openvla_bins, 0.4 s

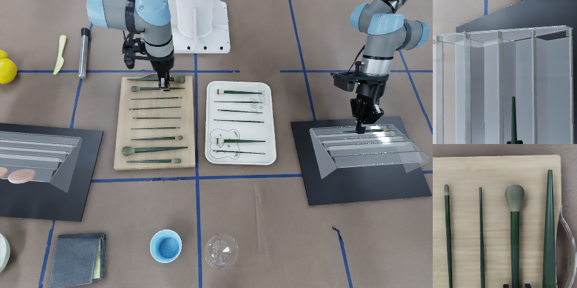R -166 -194 920, -6 41 91, -5 -91 41, 20. L 445 -45 861, 1 90 44, -11 -44 89, 7. Camera 808, 6 -41 -91

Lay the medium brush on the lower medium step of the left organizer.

128 128 129 128 128 128 58 128 128 129 127 128 128 58
